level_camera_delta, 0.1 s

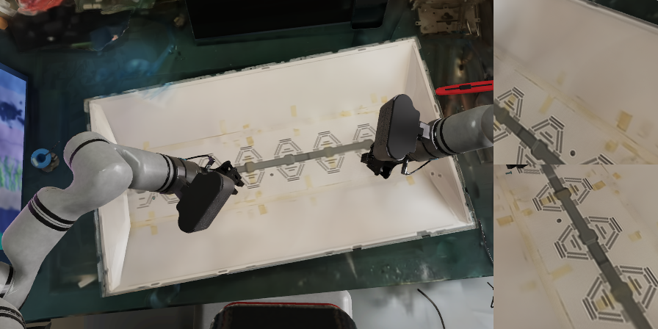R 196 794 202, -37 93 8, 26 2 97, 1. L -64 782 148, 47 88 8, -62 39 -68, 13. Camera 867, -5 97 24, 100 5 0

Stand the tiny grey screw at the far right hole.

R523499511499504491499 L492502505505508506500
